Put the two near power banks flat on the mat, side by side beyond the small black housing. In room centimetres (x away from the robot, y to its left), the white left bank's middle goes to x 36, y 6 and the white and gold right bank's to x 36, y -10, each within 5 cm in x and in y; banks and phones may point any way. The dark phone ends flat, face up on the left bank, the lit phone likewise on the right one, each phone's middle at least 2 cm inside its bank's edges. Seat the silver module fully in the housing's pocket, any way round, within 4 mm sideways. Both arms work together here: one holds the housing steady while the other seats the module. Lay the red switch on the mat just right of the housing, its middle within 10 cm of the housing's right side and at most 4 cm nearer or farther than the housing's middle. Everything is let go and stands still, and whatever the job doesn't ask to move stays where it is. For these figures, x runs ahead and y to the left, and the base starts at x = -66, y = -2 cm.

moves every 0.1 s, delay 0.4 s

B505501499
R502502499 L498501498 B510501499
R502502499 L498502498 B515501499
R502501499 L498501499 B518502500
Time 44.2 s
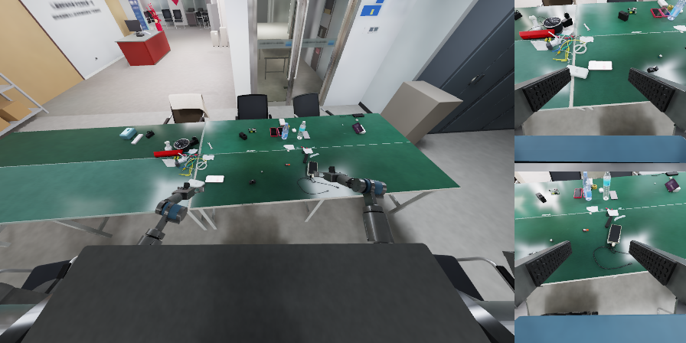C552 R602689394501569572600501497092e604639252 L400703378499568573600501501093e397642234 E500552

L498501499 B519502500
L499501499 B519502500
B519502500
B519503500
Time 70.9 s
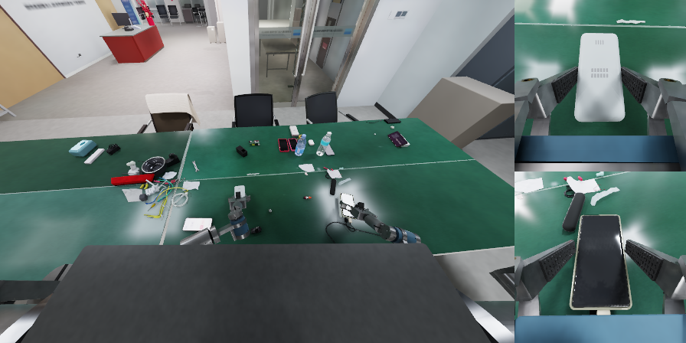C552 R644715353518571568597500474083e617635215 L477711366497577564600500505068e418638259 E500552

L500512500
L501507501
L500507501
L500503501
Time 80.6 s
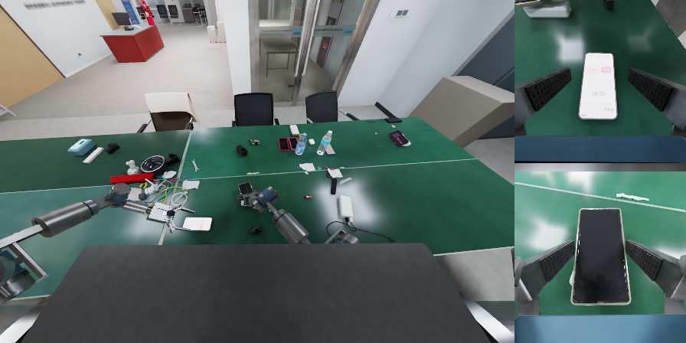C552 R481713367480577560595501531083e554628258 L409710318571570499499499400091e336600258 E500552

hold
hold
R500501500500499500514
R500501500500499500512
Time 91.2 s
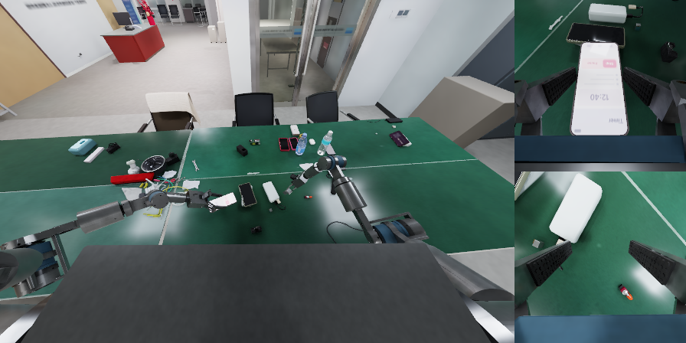C552 R554704368474595519556499583092e603627278 L454705350563571531546497411078e351613266 E500552

R548508492499478498471 L546498533501486500490
R542508494499481498480 L543498530500487500490
R530507495500486498478 L533498522501491500490
R521505497500491499490 L522498515501494500490
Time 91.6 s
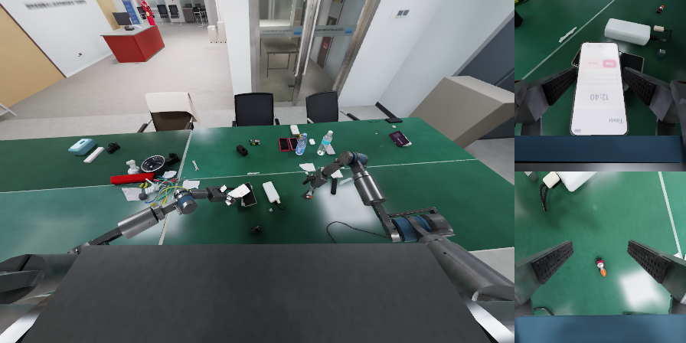C552 R577706364472596506518499598079e615622282 L474705366554571545564499424078e375629265 E500552

R510503498500496499494 L511499507
L502500501
hold
hold
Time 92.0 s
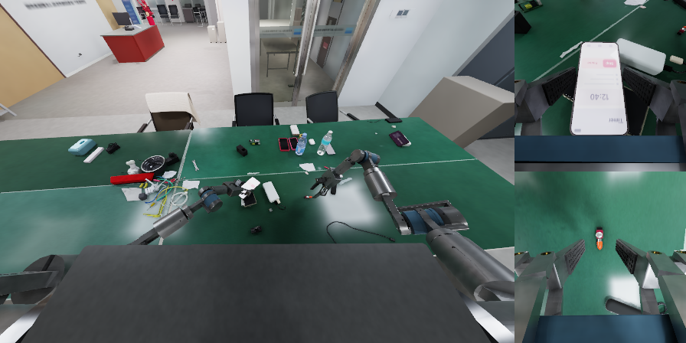C552 R591709362474596500495499600048e620618285 L488705375547571553575499434078e396635265 E500552

hold
hold
R493503500 L509501502
R486506501500501500500 L518501503
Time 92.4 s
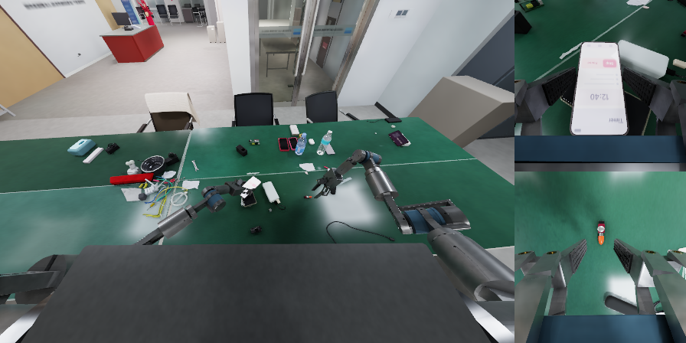C552 R592709362474597500495499600048e619618285 L489705376547571553575499434078e401635265 E500552

R479511501500502500500 L530501504
R475515500 L540501506
R484515499 L546500507
R494514500 L548500507
R499512500 L547501506e533484520
R500510500 L544501506e529481523
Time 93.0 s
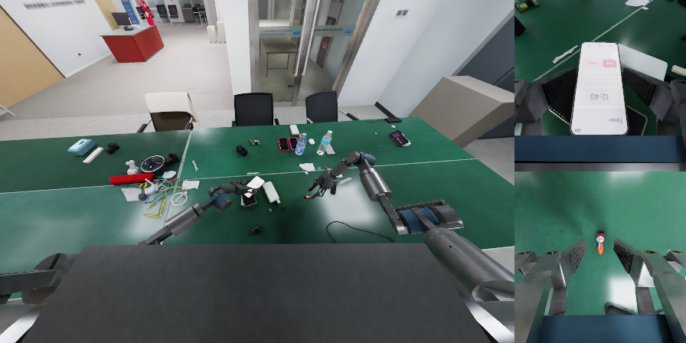C552 R584713362474597500497499600048e616619285 L499706377546571553576499435078e410634268 E500552

R500506500499500500460 L529506506
R500502500499500500460 L513515502
R499500501500500500465 L506512501
R500500500501500500485 L502509499e497494510
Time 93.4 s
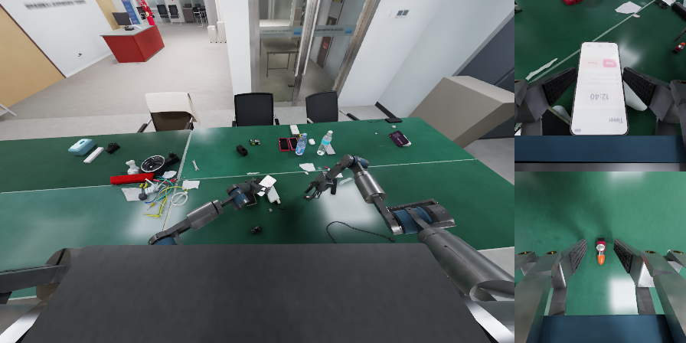C552 R582718362474597500497499600048e613620286 L518708380546571553576499435078e424629274 E500552

R500500500500500500485 L502505500e494495512
R500501500500500500485 L499506501
L500503501
hold
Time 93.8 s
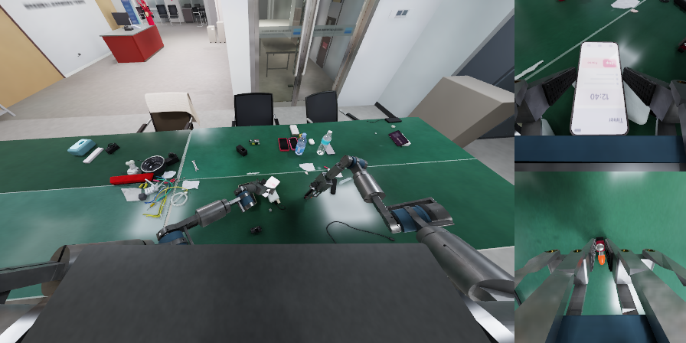C552 R582719362474597499497500600016e613619286 L523711380547570553576498435078e429625277 E500552

hold
hold
R500490500 L500500500500500500517
R499480499 L500500500500500500516
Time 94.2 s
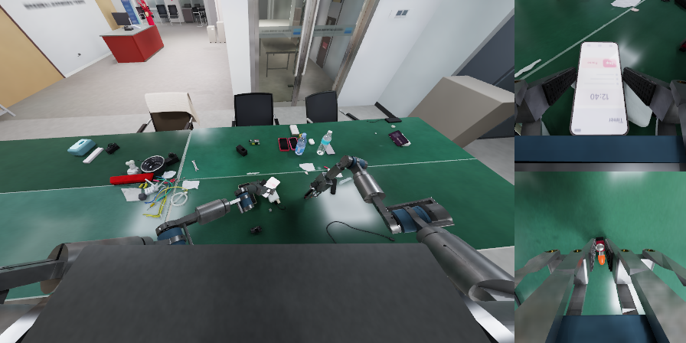C552 R582719362474597499497500600016e613619286 L523713381547571553576499435078e428624280 E500552

R488474490500508500490 L500489500500500500515
R475472481500515500490 L499478500500500500505
R464486470500519500490 L491474483500504499500
R457498466500523500490 L482476467501507499500
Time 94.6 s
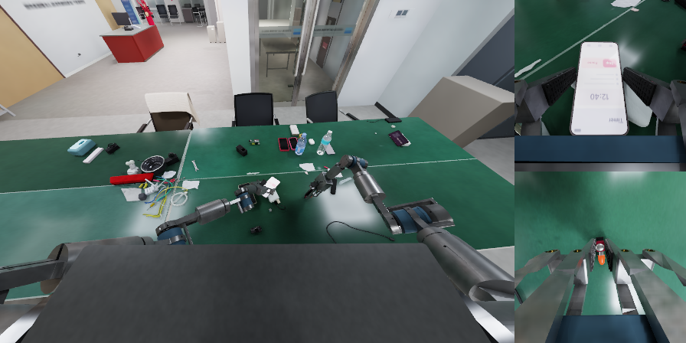C552 R582715362474597500497499600016e614621283 L522713381547571553576499435088e426625280 E500552

R455502463500523500490 L475487452502510498500
R453502463500524500490 L469501441502513497500
R454502464500524500490 L468502439502513496500
R452501463500523500490 L466504438502513497500e442509460
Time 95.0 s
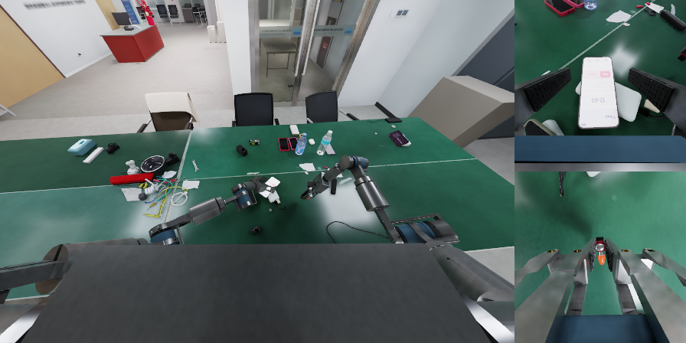C552 R568708351475597508528500596016e613629272 L520701375551569552572500430092e414628276 E500552

R453501464500524500490 L467505439501513498500e447503461
R451500463500524500490 L468503437500513496500
R452501463500523500490 L466509438501513497493
R454501464500524500490 L466508440501513497492e447480480
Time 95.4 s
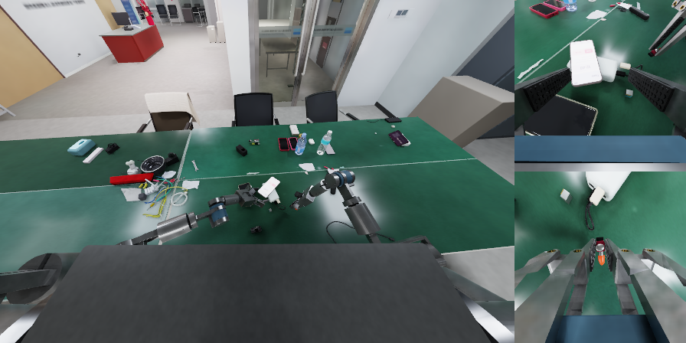C552 R548708336479596516562500579016e603637256 L507701350563564543556501417092e387633265 E500552

R458505468500521500490 L470511444500512497472e456479486
R463511473500517500490 L473513450499510497478
R479517486500508500490 L481511464500507498475
R495523496 L486509477500505499488
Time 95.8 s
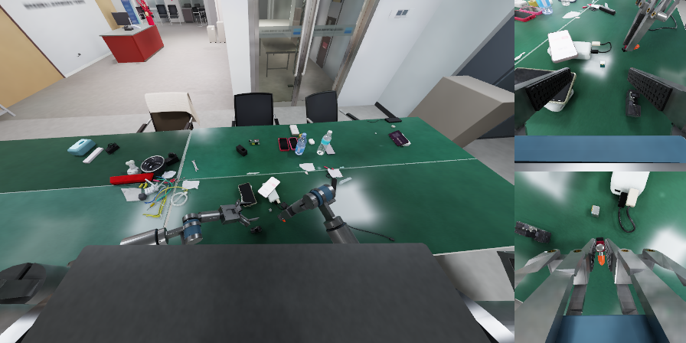C552 R528708321487597523587500549016e588641243 L495702323574560530537501407086e365629255 E500552

R501518500 L493505489500502499493
R500510501 L499501497e501503492
R500507500 Le503506490
R500507500
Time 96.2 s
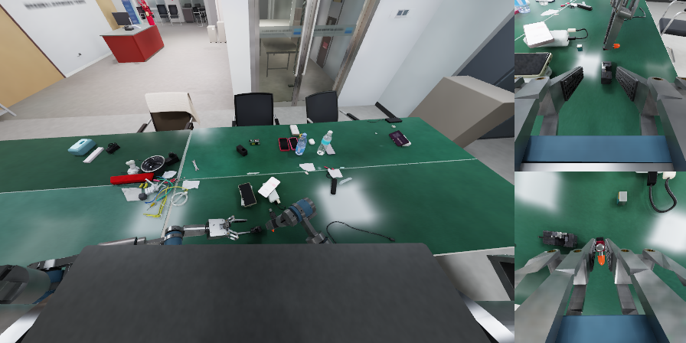C552 R519714314490597524593500536016e578641235 L487706307580557521526500404050e353622253 E500552

R500504500
hold
hold
hold
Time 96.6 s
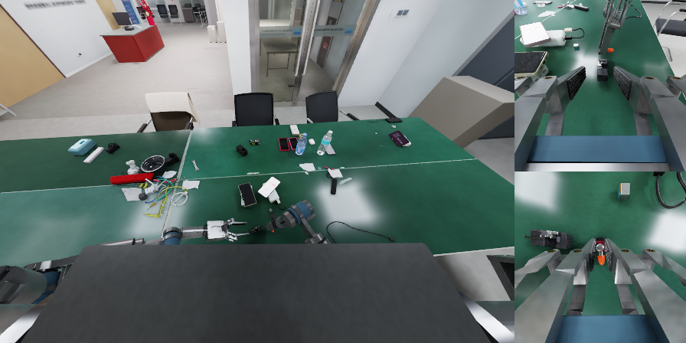C552 R519718314491597524593500536016e578641235 L485707307579557522526500403049e352621252 E500552

R500500500500501500526
R500500500500501500526
R500500500500500500522
R500500500500500500506
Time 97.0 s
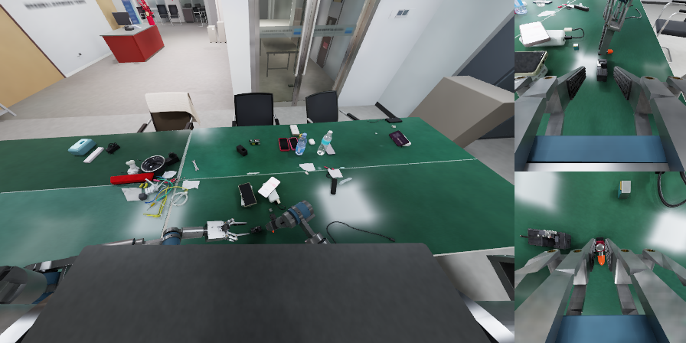C552 R519719314491597524593500536016e578641235 L485707307579557522526500404049e352621252 E500552

hold
hold
hold
R500491500
